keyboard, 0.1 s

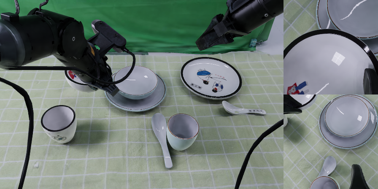R 143 270 415, -54 79 28, 67 19 72, 33. L -78 385 406, 19 87 45, 72 19 -67, 8. Camera 508, 2 72 69, 100 -3 0

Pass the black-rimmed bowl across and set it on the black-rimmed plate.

R> w1 L> d22 r8 s11 e7 l1 x8
